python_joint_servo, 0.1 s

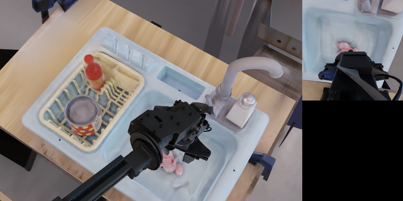R joints -12 2 14 0 72 -22, 297 -66 112, 2 0 -100, 17 -99 0, 26. Camera 110 -136 738, 35 24 -91, 56 -83 0
arm.servo_j([-0.213, 0.026, 0.249, -0.002, 1.250, -0.384])
arm.gripper.move(0.026)

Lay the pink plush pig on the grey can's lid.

arm.servo_j([-0.216, 0.042, 0.277, -0.002, 1.224, -0.392])
